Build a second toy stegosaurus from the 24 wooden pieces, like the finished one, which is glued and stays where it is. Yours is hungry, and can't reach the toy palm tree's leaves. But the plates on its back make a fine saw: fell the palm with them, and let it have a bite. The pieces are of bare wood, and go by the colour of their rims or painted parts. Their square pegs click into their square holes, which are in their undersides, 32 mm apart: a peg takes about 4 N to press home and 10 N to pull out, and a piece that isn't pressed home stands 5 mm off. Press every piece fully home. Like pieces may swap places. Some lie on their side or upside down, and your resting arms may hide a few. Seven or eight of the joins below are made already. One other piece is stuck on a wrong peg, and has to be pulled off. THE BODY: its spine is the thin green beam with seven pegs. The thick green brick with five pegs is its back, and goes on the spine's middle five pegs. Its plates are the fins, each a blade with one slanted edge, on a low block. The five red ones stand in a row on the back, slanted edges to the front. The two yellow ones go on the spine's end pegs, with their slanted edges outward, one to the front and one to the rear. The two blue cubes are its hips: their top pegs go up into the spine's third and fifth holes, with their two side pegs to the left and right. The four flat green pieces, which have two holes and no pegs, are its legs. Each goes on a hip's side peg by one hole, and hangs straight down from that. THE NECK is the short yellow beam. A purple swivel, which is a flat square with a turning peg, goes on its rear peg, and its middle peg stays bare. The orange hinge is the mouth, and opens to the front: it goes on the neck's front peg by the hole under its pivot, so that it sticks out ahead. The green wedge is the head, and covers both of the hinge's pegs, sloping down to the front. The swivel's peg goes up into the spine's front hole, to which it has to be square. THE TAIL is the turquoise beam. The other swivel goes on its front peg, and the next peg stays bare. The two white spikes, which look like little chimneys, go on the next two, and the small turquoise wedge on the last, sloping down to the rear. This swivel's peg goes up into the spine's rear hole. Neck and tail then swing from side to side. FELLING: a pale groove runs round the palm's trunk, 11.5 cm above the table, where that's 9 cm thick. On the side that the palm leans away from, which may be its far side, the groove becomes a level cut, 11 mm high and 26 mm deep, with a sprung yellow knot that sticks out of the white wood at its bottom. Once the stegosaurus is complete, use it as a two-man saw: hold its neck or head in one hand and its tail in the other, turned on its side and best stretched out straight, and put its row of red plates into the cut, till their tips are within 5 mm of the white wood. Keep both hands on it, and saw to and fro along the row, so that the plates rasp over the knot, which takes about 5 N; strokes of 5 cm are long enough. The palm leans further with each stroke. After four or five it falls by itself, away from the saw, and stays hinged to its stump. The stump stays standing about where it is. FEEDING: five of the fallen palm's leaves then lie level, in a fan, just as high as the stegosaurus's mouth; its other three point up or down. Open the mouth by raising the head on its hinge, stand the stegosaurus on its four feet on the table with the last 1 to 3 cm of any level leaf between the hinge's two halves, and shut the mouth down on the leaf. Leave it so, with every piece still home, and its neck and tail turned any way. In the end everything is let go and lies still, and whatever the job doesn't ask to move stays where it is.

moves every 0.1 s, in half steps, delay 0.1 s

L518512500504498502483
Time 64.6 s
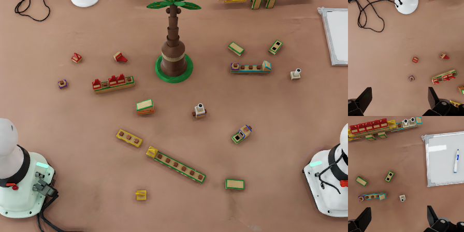C566 R626661450502600494599498490090e634594335 L383646445499600498599501487089e372593329

L537526503506498501483
L559540504510496503483
L575550499514494503500
L582554494516494504500
L558538488513496505500
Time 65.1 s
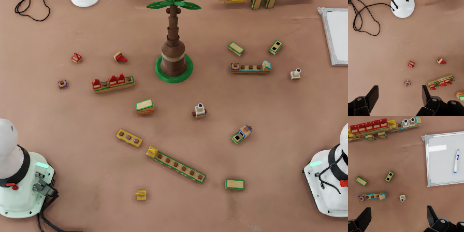C566 R626661450502600494599498490090e634594335 L394653448499600503599501489073e373593328

L552534482512496507500
L551532481516494508500
L559536483519494508500
L543528482516494508500
L546532481516496508500
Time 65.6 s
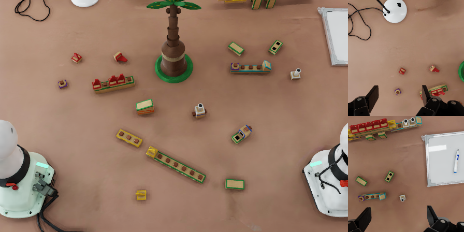C566 R626661450502600494599498490090e634594335 L406661447499600508600502491073e374592326

L546532481516494508500
L557538482519494508500
L543528482514494507500
L545530479516496508500
L547530480517494507500
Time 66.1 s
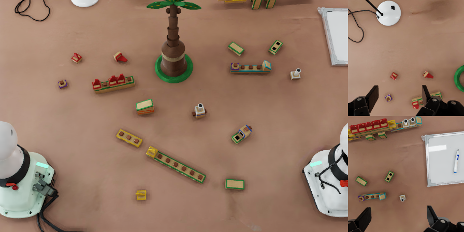C566 R626661450502600494599498490090e634594335 L418669445496599515600504494073e376592324

L557536478519494508500
L543526479517496507500
R490508493500500500461 L546528477517496507500
R481516485498498499461 L548528478517496507500
R468522479498498499461 L555534477520494506500
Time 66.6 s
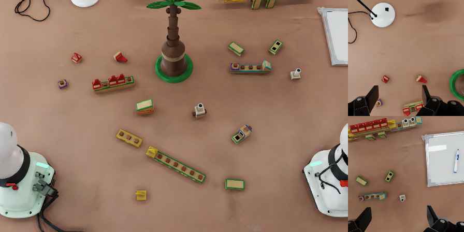C566 R626661449502600494600497490080e634594335 L429677442494597522600506497073e378592323

R472518481500498500478 L544526480515496506500
R459524471500498500495 L547530480516496504500
R448532461500498500500 L551532480518496505500
R435540448500496500500 L560540480518494505500
R446528451 L551534484514496503500
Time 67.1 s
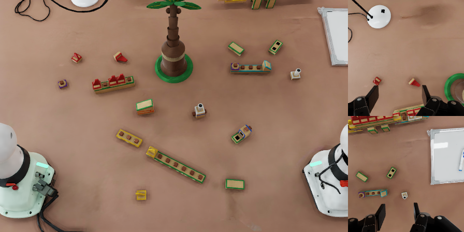C566 R620667446503600491600497494050e633594334 L439683438492595530600509501073e379592322

R445528446 L557538482514496503500
R444528443502498501500 L560540484515496501500
R436534437 L568546482517496502500
R447526447502498501500 L558538485512498502500
R445530446501498503500 L559540482512498502500
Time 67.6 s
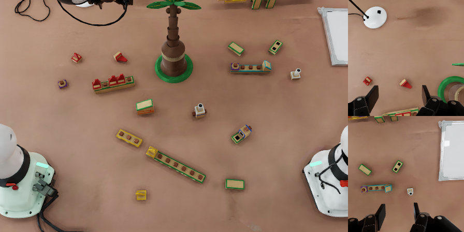C566 R609675439504599489600496498050e632593331 L450691433489592537599510505073e381593324

R443532445 L562540481513498500500
R436536441501498503500 L569546476516496499500
R447526450 L558538481513498500500
R445528446501498503500 L560540475513498500500
R441530444 L562542476513498500500
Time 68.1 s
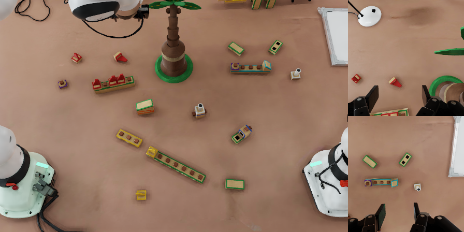C566 R599683432505599488600495501050e630593328 L461698428487589543599510508073e384594329

R436536441500498504500 L570544471516496499500
R449526451 L557536478513498500500
R447526447501498503500 L559538474512496502500
R444528448 L560536475512496502500
R436534441501498503500 L570538471515494501500
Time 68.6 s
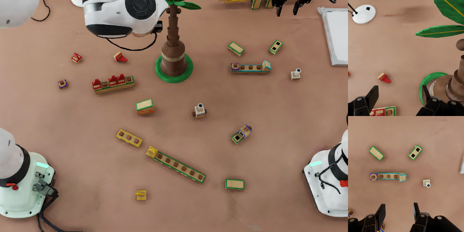C566 R589691424505599486600496505050e629593327 L470707421487586550599510510073e388596334

R449526451 L561530478512496502500
R447528450501498503500 L563534475512496502500
R446530449 L565536475515496501500
R437536444500500504500 L570540469518496500500
R447528454 L560532477513496500500
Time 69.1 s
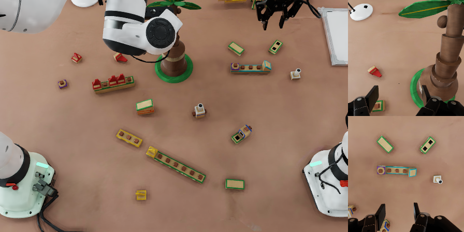C566 R579698417506599485600496508050e628593326 L480714414485582556599509513073e394600340

R446530453499498502500 L561534471513496500500
R443534454498498504500 L562534472515496501500
R433542451496498503500 L567538467518496500500
R444536461 L558532476515498501500
R439542461496500503500 L561536471515496501500
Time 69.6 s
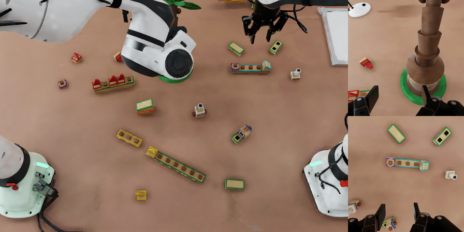C566 R570704408506598484599496512050e626593326 L489721405483577561598509516072e402605344

R436544459496500503500 L561538471516496499500
R429550455496498503500 L565540467519496499500
R441540462 L556532475516496499500
R439542461496500503500 L556534471516496499500
R436542459496500503500 L558536467518496500500
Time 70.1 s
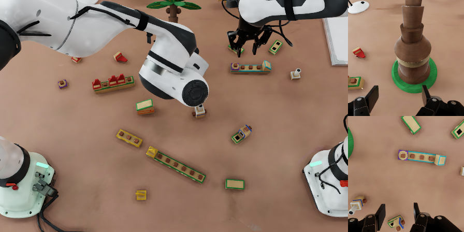C566 R560712401507598482599496515050e623594329 L498728396482573566598508518072e411612347

R429548454496498503500 L563540461521496500500
R441538462 L553532472516498499500
R440542459496500503500 L554536465516498499500
R438542458496500503500 L555536464518498500500
R429548454495498504500 L560538459521496500500
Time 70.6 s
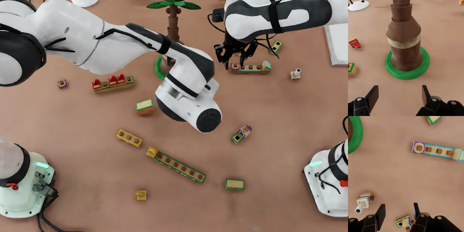C566 R550720394507598481598497518050e619595333 L505736387481568571598506520072e422620346

R441538462 L554530467519498499500
R437540460496500503500 L555534461519498499500
R433542460495500502500 L554536458519496499500
R424544455495500502500 L557538453519496499500
R435536465 L550530465517498498500
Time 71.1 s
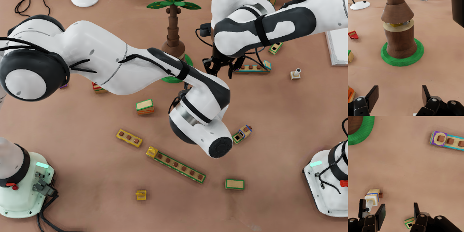C566 R539729385507597478598498522050e614598338 L513743376479562576597505523072e432630341

R434538467496498503500 L550532461519498499500
R438536472 L546532461517498498500
R440534473497498501500 L544530464517498498500
R443532475 L542526468517498498500
R449528480 L538520475516498499500
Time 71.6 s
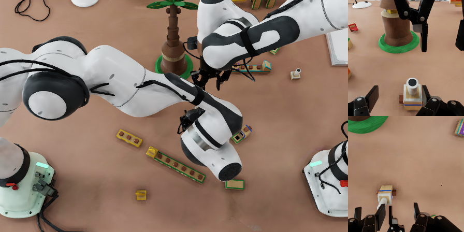C566 R531735378506597476597500524050e609601342 L518749367479557579597503524072e440638336

R457524487500498500500 L534514482514498499500
R465518493 L532508487513498498500
R471514496 L527504492513498498500
R472512497 L523502494511500497500
R475512496 L523502494511500497500
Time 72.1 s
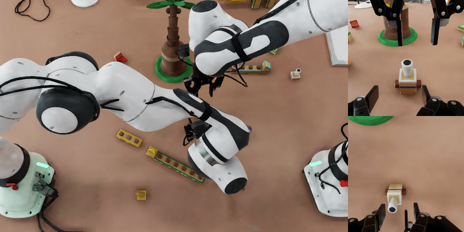C566 R525739375506596474597501525050e606604345 L522753362478554581597502525072e444645331

R475512496 L522502493510500498500
R475512496501500498500 L522500493512500499500
R479508498 L520498497512500499500
R483506502 L518496500510500498500
R486504504 L515494506508500497500
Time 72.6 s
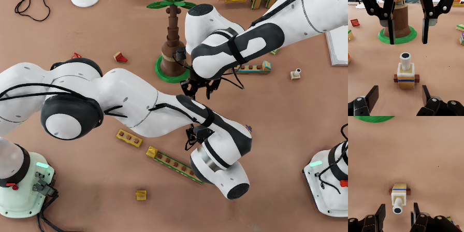C566 R523740373506596474597501525050e604605346 L523755360477553582597502526072e445648329

R488502505 L514492507508500497500
R491500504 L513492509508502497500
R492500503 L511492508508502497500
R495500502 L511494506507502499500
L508498502
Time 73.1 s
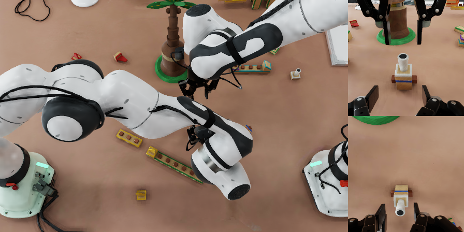C566 R522741374506597475597500525050e603606347 L524754361478551583597501525072e446649328

L504500500
hold
hold
hold
hold
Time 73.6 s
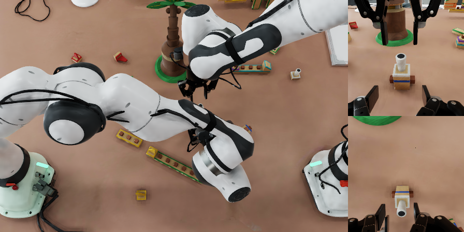C566 R521741374506597475597500525050e603606347 L525754360478549584597500525072e447650327

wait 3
R502508496500502500500 L498506508
R504520493502506501500 L495512518498504499500
R506536489 L493520530
R505548487 L489528537
R505550487 L488530536
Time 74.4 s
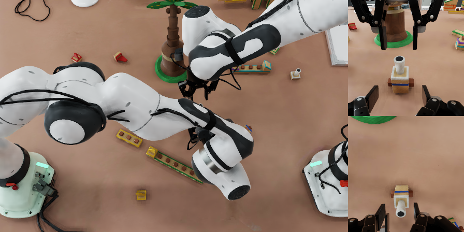C566 R522743373507596474597499523050e603606348 L525755363479549585597500525072e446650328

R504548488 L487530534
R503540490 L489526526
R503532495 L491520518
R503528495 L491518513
R504526497 L491516513
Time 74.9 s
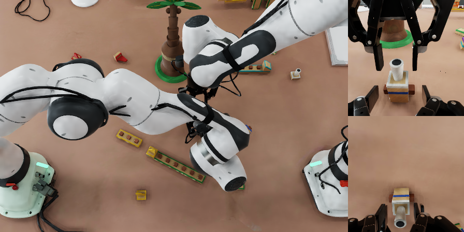C566 R522749371507596473597499523050e600609351 L523758369478549585597500525072e446651331

R505526496 L493516514
R505520498 L493516510
R505518498 L493514510
R505516498 L494514508
R504514500 L493512505
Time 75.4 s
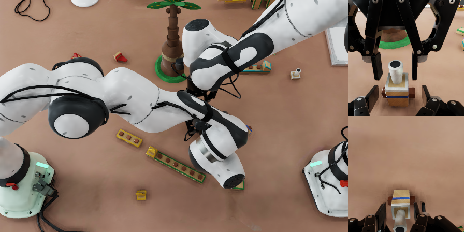C566 R522752370507596473597499523050e599610352 L523759371478549585597500525072e446652332

R504512500 L495512502
R504510500 L495510502
R504508500 L496510500
R504508500 L496510500
R504506500 L493508501
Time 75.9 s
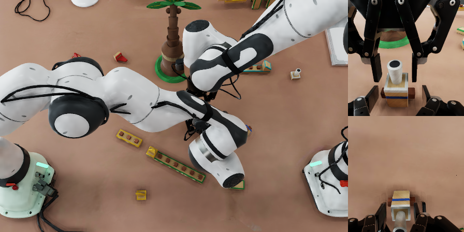C566 R522753370506596474597500523050e599610352 L523760371479549585597500524072e446652332

R504502500 L495504502
L496498500
R502496501 L498492499
R502494501 L501490498
R502494501 L502490496
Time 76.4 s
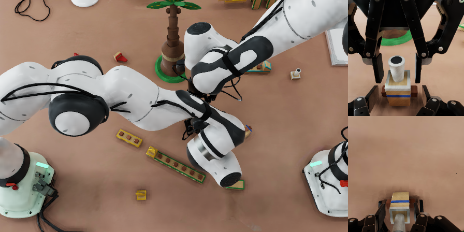C566 R522754370506597475597500522050e599610351 L522762372480550584597500524072e446651333

R502494501 L502490496
R502494501 L499494497
R502494501 L499498497
R502494501
R503496499
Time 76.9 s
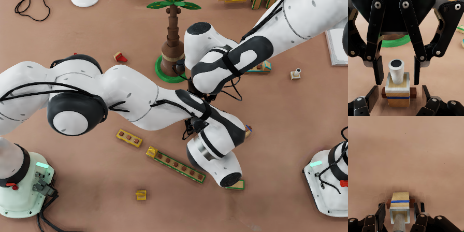C566 R522754370506597475597500522050e599610351 L522761372480550584597500523072e445650333

R503496499
R504498497
R504500497
R504500497498500499460 L500502500500500500460
R501500498498500499460 L500502500500500500460
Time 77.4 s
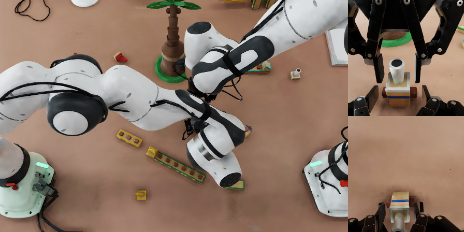C566 R522754370506597475597500522050e599610351 L522761372480550584597500523072e445650333

R500500500498500499460 L500502500500500500460
R500500500498500499467 L500502500500500500460
R500500500498500499469 L500502500500500500460
R500500500498500499469 L500502500500500500460
R500500500498500499469 L500502500500500500460
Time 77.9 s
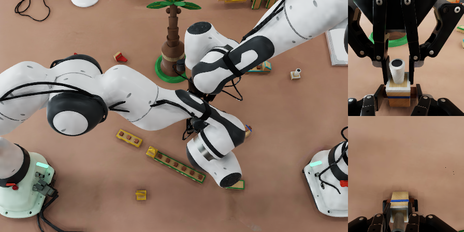C566 R522754370506597475597500522031e599610351 L522761372480550584597500523054e445650333

hold
hold
hold
hold
hold
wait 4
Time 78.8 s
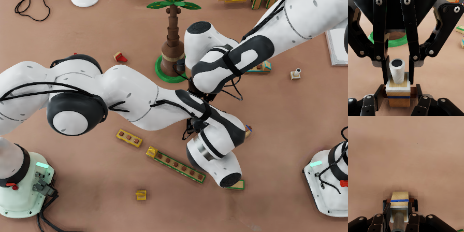C566 R523753370506597475597499522031e599610351 L522760372481550584597499523054e445650333

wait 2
L498502499
L498502499
L498502499
L498502499
L498502499
L498502499
R498500499 L498506499
R500500500 L499510497
R497492501 L497516496497500501490
R496484503 L497522494
R494474503 L497526494
R493464505502500501490 L497530494496500500490
R489448508504500502490 L496536491
R485432510 L496542491493500501490
R482422513506500506490 L496540491494500499490
R482426513508502506490 L497540489494500499490
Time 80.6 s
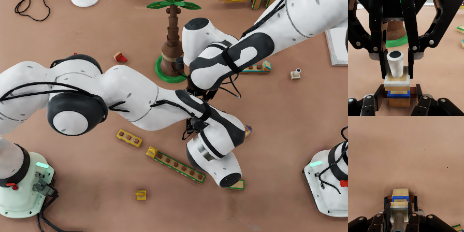C566 R522749371507596474597499522031e600609350 L522761372480550584597500523054e445650333

R491438504506500506490 L497540489494500499490
R499460497 L497540489494500499490
R502476492 L497540489494500499490
R504488493 L497540489494500499490
R505492491 L497532492
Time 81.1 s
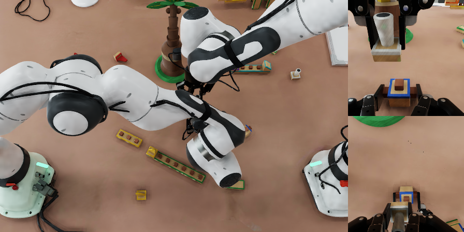C566 R519741373505597477597500522031e602606347 L522761372480550584597500523054e445650333

R504492493 L499526493
R504492493 L499522493
R506492494 L500518496496500500490
R507494495 L500512496498500499490
R508496497 L502506496
R507498499 L501504498
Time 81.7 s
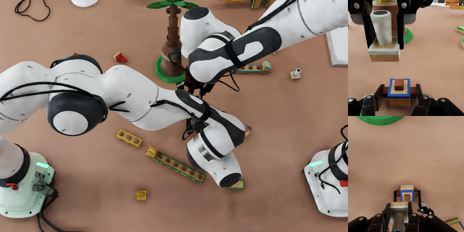C566 R519740372505597477597500522031e603605346 L522761372480550584597500523054e445650333

L501504498
L501504498
R495502502 L501504498
R495502502 L501504498
R496502500 L501504498
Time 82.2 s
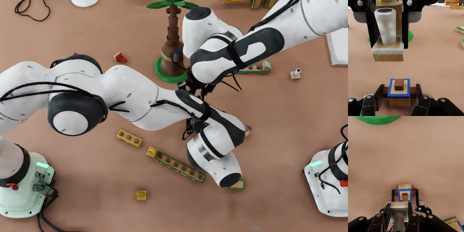C566 R520740372505597477597500522031e604605345 L522761372480550584597500523054e445650333

R497502501 L501504498
L501504498
L501504498
L501504498
L501504498
L501504498
L502504496
L501504498
L501504498
R497490501 L501504498498500499514
R497478501 L501504498498500499511
R506456506500496500490 L503496486498500499511
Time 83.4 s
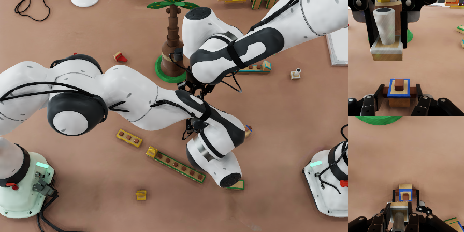C566 R520740372504597477597501522031e604604345 L522761372481550584597500523056e445650333

R512432511502492501490 L506488476500500500507
R539432529503478499490 L509466462
R561440543504466500490 L514452444
R560460541504470497490 L514450444
R567478540504470497490 L506422458495496497500
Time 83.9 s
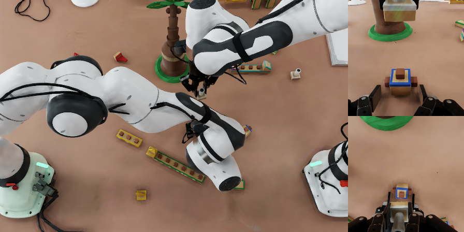C566 R523732377504598479594503533031e607602342 L523762367482553583598500521065e445649332

R570488539505468496490 L497396476486496497500
R573492541507466495490 L489376490480496496500
R578492546508464493490 L468368497473498495500
R580490549508464493490 L450370496469502495500
R582490550508464493490 L433378494468504497500
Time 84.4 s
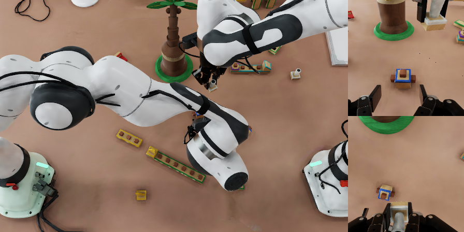C566 R532732384506598480586505550031e611600341 L524751360482563575597498525065e441639333

R564488538508474493490 L441406496479506500500
R564490538506472492490 L431416493480506499500
R565490539506470492490 L423424482479506498500
R573492545506466492490 L414424475474506498500
R562492537506474492490 L430430488482506500500
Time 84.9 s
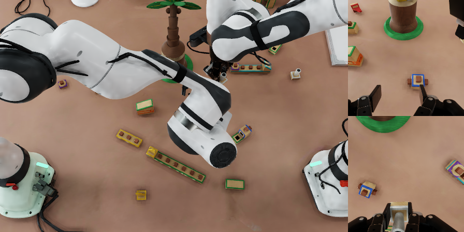C566 R541732390509598483576504565031e613599341 L514739357485578561597498525065e427621339

R565492539506474492490 L422428493483506498500
R567494540506470492490 L418432488480506499500
R573494545506466492490 L407434480477506497500
R560494536506474492490 L423440491485508499500
R561496539506474492490 L417442495488508498500
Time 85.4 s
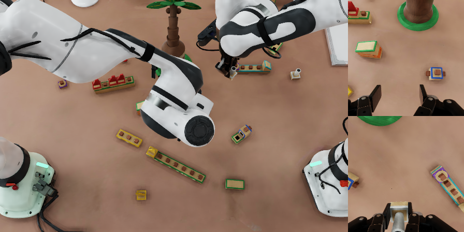C566 R551733397512598486563503577031e615599342 L502733352488588545596499526065e411608339

R562498542508472493490 L411446489483508498500
R568500547508466493490 L404448481480508496500
R556498539507474495490 L421452495488508498500
R558502540506474494490 L414454500492508498500
R559504542506470492490 L410458491488508496500
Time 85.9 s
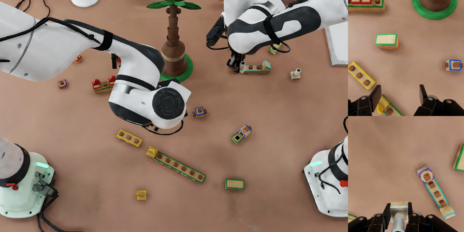C566 R559735403516598488550502587031e617599343 L489728348492596528596500526065e396598329

R565508548506466492490 L403462483482508495500
R551506540506474494490 L420464496495510497500
R551512540506474494490 L415466503496510495500
R552518543506470494490 L413470493491510495500
R558526549505466491490 L407476480480510494500
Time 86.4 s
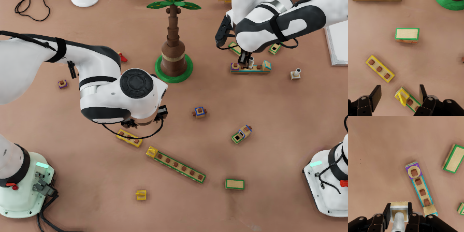C566 R568737409519598492535501594031e618599344 L475726344496599513596500527065e385593310

R546522538504474493490 L427476484488510496500
R545536539502472492490 L439482483491510495500
R540546539502470492490 L454488480491510495500
R539552541502468492490 L461492475488512496500
R530546534501476494490 L470492480492512498500
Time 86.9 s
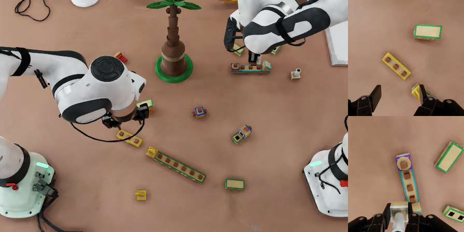C566 R576741415523597497516500599031e619600347 L462727343500600502596500528065e376592300

R522546527500480496490 L482488483496512500500
R513540523500484496490 L492484485500512500500
R509538521503484495490 L499482486500512500500
R508534520503486495490 L501480485500512500500
R508532520503488495490 L500480487500512500500
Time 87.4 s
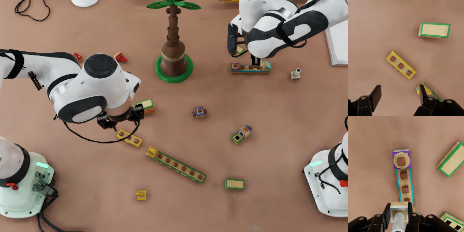C566 R579747416523597498507501600031e619602351 L460728342500600500596500528065e374592299

R509530518503490495490 L498482487500510500500
R509530518503492495490 L496486491500506500500
R506530519503494495490 L494490494
R504526518504494497490 L494498499
R504520518504496497490 L496502500
